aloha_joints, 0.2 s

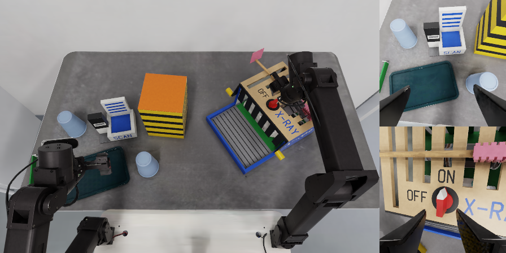R joints 4 105 110 -72 0 59, 428 -287 223, 35 2 -94, -78 -54 -31, 43. L joints -4 44 64 -71 -7 -8, 197 308 255, 59 8 -80, 13 -99 0, 89. Camera 2 8 893, 43 1 -90, 2 -100 0
[-0.067, 0.772, 1.122, -1.236, -0.117, -0.143, 1.00, 0.062, 1.833, 1.927, -1.254, 0.008, 1.035, 0.48]

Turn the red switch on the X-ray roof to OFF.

[-0.372, 0.729, 0.996, -1.159, -0.357, -0.430, 1.00, 0.060, 1.866, 1.928, -1.241, 0.007, 1.037, 0.47]
